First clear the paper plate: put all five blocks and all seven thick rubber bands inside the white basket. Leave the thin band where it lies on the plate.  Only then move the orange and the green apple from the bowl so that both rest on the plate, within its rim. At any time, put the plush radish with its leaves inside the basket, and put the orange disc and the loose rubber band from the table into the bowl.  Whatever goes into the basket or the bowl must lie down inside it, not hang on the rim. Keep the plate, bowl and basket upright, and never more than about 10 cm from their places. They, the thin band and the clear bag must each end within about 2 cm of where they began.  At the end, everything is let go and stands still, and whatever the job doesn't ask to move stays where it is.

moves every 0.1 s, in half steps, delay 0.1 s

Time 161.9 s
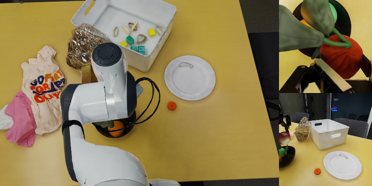C567 R483705336501600509493491599064e498608216

R503498502
R502498501
R501498503
hold
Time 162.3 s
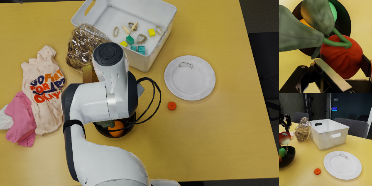C567 R483705337500600509493491599064e498608216

R496498502
R496498499
R496500499
R496500499
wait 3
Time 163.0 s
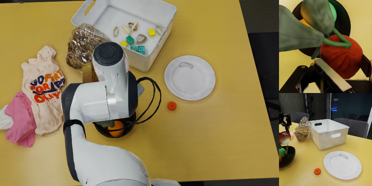C567 R483705337500600509493491599064e498608216

hold
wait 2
R502472504500494500490
R503442509500488500490
R513406538503476499490
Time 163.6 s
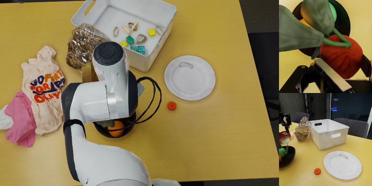C567 R483702337500600509490491599064e499608216

R523382565503466499490
R540396608503456499490
R549424641499448497490
R555466670498442496490
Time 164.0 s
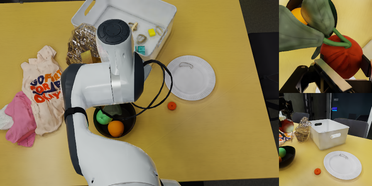C567 R488685348498599514471486594064e500606222

R557496685495436494490
R555512698496430492490
R553516707500426493490
R543514715502422494490
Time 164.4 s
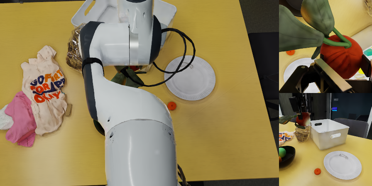C567 R498683371496599512440488579064e501601244

R532512717503420495490
R504508719505418496490
R481508718505416496490
R443506709504416498490
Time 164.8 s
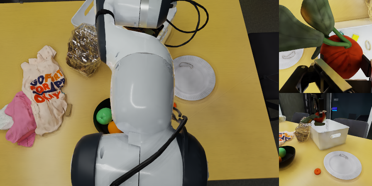C567 R503683399494599513413489548064e499603271

R417506698502416497490
R385508680501416498490
R363510666501416498490
R355532650503418499490
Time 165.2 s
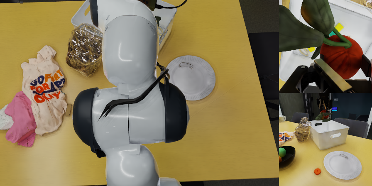C567 R490683423492599512401491507064e495613294

R354554640503420499490
R375596620504426501490
R394628607504428501490
R425658584504434501490
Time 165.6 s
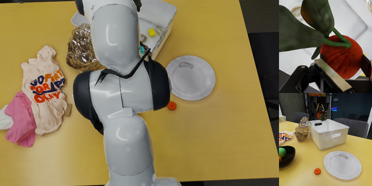C567 R470693438490599509406493468064e490627312

R447672570504438501490
R468662556506450502490
R481646545508458503490
R489614536508470503490
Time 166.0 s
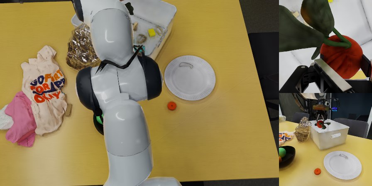C567 R463718444489599505419494442064e488640321

R495586528509478504490
R496560524508486506490
R495546521508490506490
R496530517507494505490
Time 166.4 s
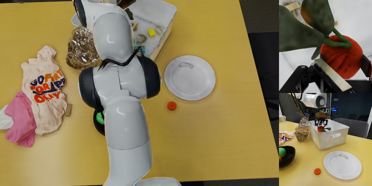C567 R463730445489599505425494434064e488646324

R497518515507496505490
R498512513505498503490
R498512513505500503490
R498512513505502503490
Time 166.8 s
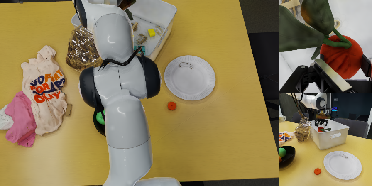C567 R463730445488599505426495433064e488647325

R498512513505502503490
R499512512
R502510508
R504510505
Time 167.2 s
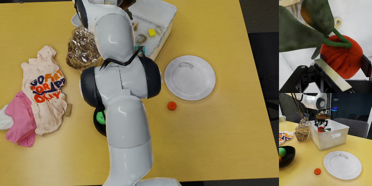C567 R462731447487599506426494433064e488647325

R503508502
R503508499
R504506498
R504506498
